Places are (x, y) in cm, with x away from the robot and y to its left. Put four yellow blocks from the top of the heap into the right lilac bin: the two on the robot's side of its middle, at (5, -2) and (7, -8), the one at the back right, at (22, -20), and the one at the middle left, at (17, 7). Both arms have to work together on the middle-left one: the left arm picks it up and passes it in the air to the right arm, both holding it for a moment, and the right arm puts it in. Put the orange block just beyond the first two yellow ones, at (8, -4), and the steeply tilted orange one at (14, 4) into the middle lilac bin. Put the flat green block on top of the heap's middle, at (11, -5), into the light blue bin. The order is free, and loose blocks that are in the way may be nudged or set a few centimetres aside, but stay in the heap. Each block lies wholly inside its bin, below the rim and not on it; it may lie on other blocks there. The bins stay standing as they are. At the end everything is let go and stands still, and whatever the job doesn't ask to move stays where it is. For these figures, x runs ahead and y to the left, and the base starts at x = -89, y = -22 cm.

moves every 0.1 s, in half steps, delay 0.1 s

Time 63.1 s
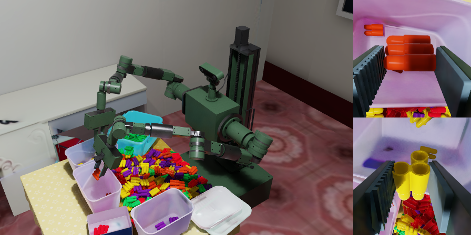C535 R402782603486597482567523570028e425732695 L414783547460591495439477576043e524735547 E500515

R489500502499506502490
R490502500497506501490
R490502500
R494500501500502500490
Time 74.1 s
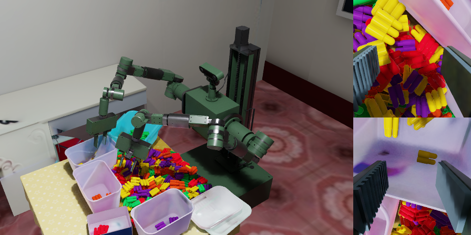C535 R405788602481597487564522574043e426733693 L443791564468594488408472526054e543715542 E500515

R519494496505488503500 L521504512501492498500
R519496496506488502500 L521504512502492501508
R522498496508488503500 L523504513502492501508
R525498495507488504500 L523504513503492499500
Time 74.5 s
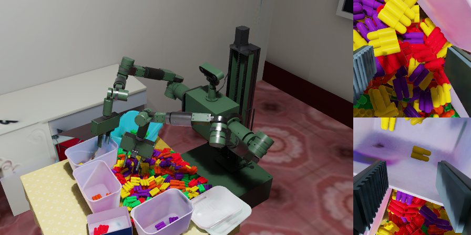C535 R409788601480598490556519581043e428732690 L448792567469594487406472520062e546712542 E500515

R525498495505488503500 L524506511503492499500
R522498496505490503500 L522506510500494500500
R522500496505490503500 L519504511500494500500
R525500495506488502500 L521504512503492499500
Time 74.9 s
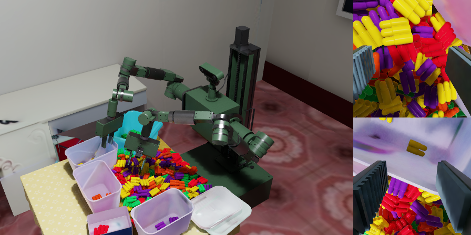C535 R414787600479597492549518586043e431731688 L453794569471595486405472514062e548710543 E500515

R525502495508488503500 L523506513503492499500
R526502494507490504500 L523506513502494501500
R523500494505490503500 L521504512502494501500
R523502494505488503520 L519504511501492498500
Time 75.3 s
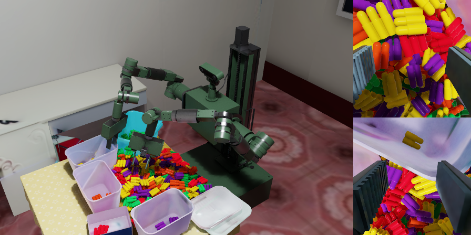C535 R420788599477597495541514590043e434730685 L458795572471595486404472508062e550708544 E500515

R525504495505488503520 L521506512501492498500
R525504495508488503505 L524506511502492501500
R525504495508486503500 L523506513502492501500
R523504494505488503500 L521504512503492499500
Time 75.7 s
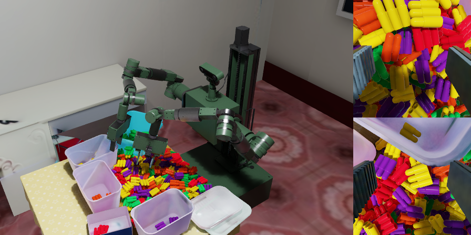C535 R425789598475597497531511594063e436730682 L463797575472595485404472501062e552706545 E500515

R519506496505488503500 L521504512503492499500
R517508497507486504500 L523506513503490499500
R517508497507488504500 L523506513503490499500
R518508495508488503500 L523506513503490499500
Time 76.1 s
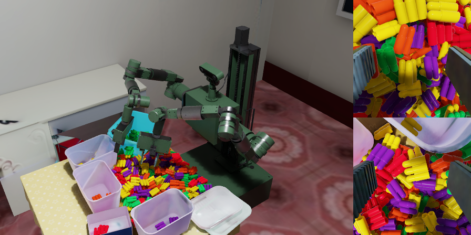C535 R429790597473596499522507597063e438730680 L468798578474595486404473494062e554704546 E500515

R517506497506488502500 L521506512503490499500
R517510497505488503500 L519506511503490499500
R515516496507486504500 L521506512502490501500
R515516496507486504500 L521504512502490501500
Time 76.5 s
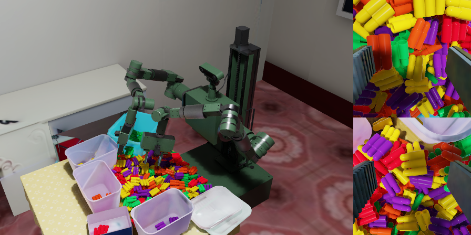C535 R433792596470595501512503599063e440731677 L472799580475596486405473485062e556702548 E500515

R514514497507488504500 L519504511503492499500
R511512498508490503500 L518504510501492498500
R507508500504494501500 L509502504
R504510501502496501500 L505502503500498500500
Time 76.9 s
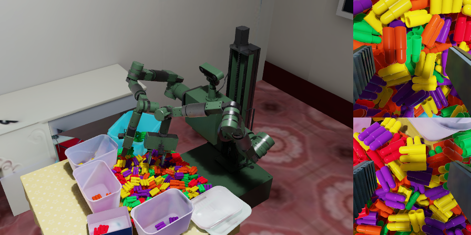C535 R435794596468595502504499600063e442731675 L475800582476596485406474480062e558700549 E500515

R503512499502496501500 L508502506502496501500
R504514498502496501500 L509502504
R504514498502496501500 L508502503500496500500
R501512498 L507500504
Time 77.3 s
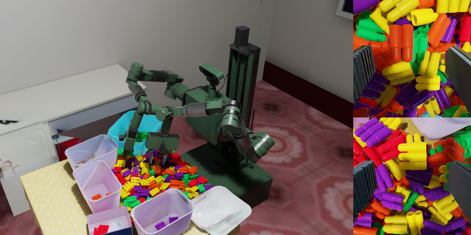C535 R436797596467594503502498600063e442732675 L477801583477596485406474477062e558700550 E500515

R501510498502496501500 L505500503501498498500
R502508501 L505502503503498499500
R503508499502498501500 L505502503502496501500
R501508498 L505500503
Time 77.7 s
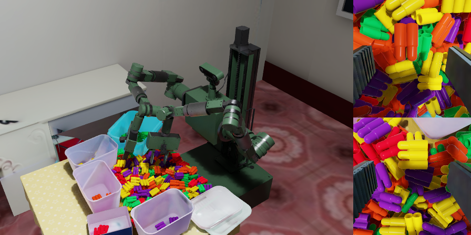C535 R436799596466594503499496600063e442733674 L478801584477596486407474475062e559699551 E500515

R500508500 L502500501
R497508501
R497508501e488514499
R497508501e488514499
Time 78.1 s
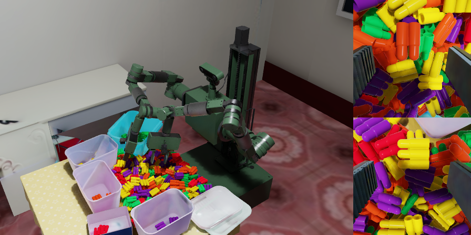C535 R436801596465594503499496600063e441734674 L479801584477596486407474475062e559699551 E500515

R498510499
R497508501
R499508502
R500506500
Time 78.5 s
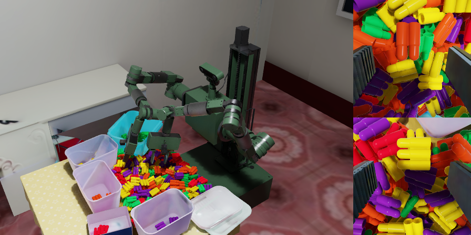C535 R436803596466594503498496600063e440736674 L479801584477596486407474474062e559699551 E500515

hold
hold
hold
hold
R494510501500498500490
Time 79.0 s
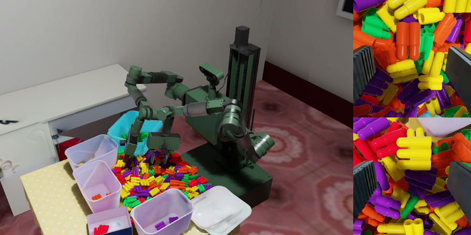C535 R436803596466594503498496600063e440737674 L479801584477596486407474474062e559699551 E500515

R491522503500498500490
R492518502
R493516503 L499510497499500497475
R492520502501500498500 L498522496499500497475
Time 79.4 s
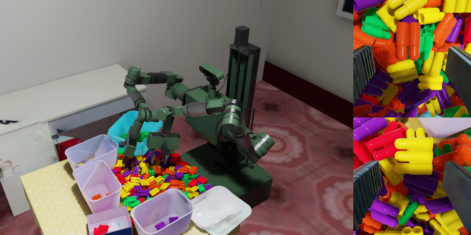C535 R434807596466594503498496600054e438739674 L479802584477596485407474474047e558699551 E500515

R492518502 L499522497501502498491
R494518501 L498522496
R493518503 L496524495
R494512501 L498516496
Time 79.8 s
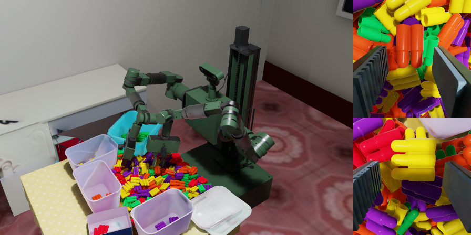C535 R433811596466594503498496600054e436741674 L478807583478597486406475475038e556701550 E500515

R496512499 L497514498
R494516501 L495520497
R494514501 L497518498
R496510499 L497514498
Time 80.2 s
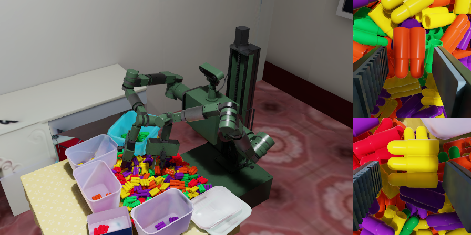C535 R432814596466594503498496600054e435742674 L477810582478597486406475475038e554702550 E500515

R497508501 L498510499
R499506502 L500508500
hold
hold
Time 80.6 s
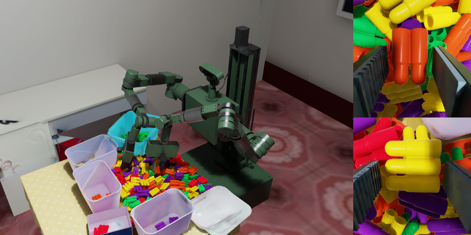C535 R431815597466594503498496600054e435743674 L477812582478597486406475475038e553702550 E500515

R500500500502500501475 L498500499498500499475
R500500500500500500475 L498500499498500499475
R500500500500498500488e494508501 L500500500500500500486
R497500501500500500488 L500498500500500500486
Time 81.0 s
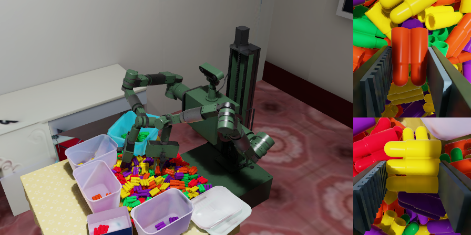C535 R431815596466594503498496600042e435743674 L477812582478597485406475475028e553702550 E500515

R500500500500500500488 L500498500500500500486
R506488499 L503488502
R507478500 L505476503
R504486501 L503484502
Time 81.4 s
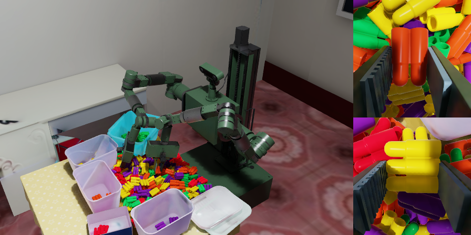C535 R431815597466594504498495600042e435743674 L478811582480597485406476475028e554702550 E500515

R504484498 L503484502
R506478499 L503474502
R508474498 L503470502
R506480499 L503478502
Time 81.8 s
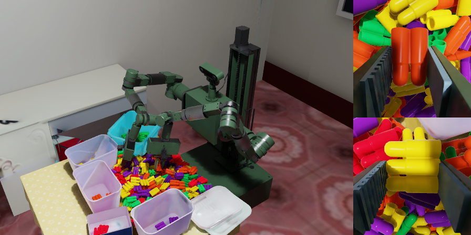C535 R433811597466594504498495600042e436741674 L479807583480597485406476475028e556701550 E500515

R503480499 L502478501
R503476499 L502474501
R503472499 L501472503
R503474499 L502472501
